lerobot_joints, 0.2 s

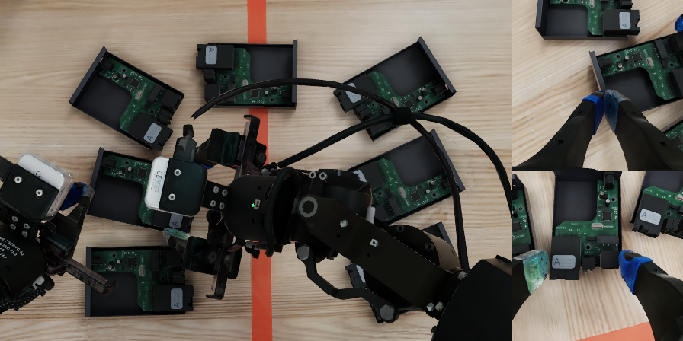R joints 26 14 -69 60 16 23 -12, 239 77 30, 16 69 -71, 98 -21 2, 59. L joints 7 -47 39 82 -34 -4 4, 247 168 36, 61 -36 -70, -52 -86 0, 0. Camera 152 -7 705, 17 1 -99, -1 -100 -1
{"right_j1.pos": 25.6, "right_j2.pos": 13.7, "right_j3.pos": -68.8, "right_j4.pos": 60.4, "right_j5.pos": 16.2, "right_j6.pos": 23.1, "right_j7.pos": -12.4, "right_grip.pos": 64, "left_j1.pos": 6.5, "left_j2.pos": -46.7, "left_j3.pos": 39.0, "left_j4.pos": 82.1, "left_j5.pos": -34.3, "left_j6.pos": -3.8, "left_j7.pos": 4.0, "left_grip.pos": 0}

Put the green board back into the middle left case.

{"right_j1.pos": 26.0, "right_j2.pos": 12.0, "right_j3.pos": -69.3, "right_j4.pos": 57.0, "right_j5.pos": 15.6, "right_j6.pos": 23.4, "right_j7.pos": -10.6, "right_grip.pos": 45, "left_j1.pos": 6.5, "left_j2.pos": -46.7, "left_j3.pos": 39.0, "left_j4.pos": 82.1, "left_j5.pos": -34.3, "left_j6.pos": -3.8, "left_j7.pos": 4.0, "left_grip.pos": 0}
